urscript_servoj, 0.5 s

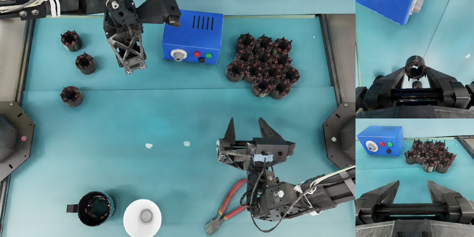R joints 27 25 33 124 -86 -28, 37 -163 62, 94 -1 -35, -2 -100 -1, 64. L joints 28 12 10 0 68 8, 188 116 109, 0 0 -100, -94 -35 0, 45. Camera -129 3 677, 28 0 -96, 0 -100 0
servoj([0.4765, 0.4420, 0.5675, 2.1633, -1.5039, -0.4819]) # right
rq_move(2) # right
servoj([0.4969, 0.2135, 0.1744, -0.0078, 1.1800, 0.1418]) # left
rq_move(77) # left

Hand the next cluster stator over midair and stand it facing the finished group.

servoj([0.5241, 0.4937, 0.4181, 1.9796, -1.5306, -0.6258]) # right
rq_move(1) # right
servoj([0.3159, 0.3392, -0.0170, -0.0066, 1.2396, -0.0324]) # left
rq_move(176) # left
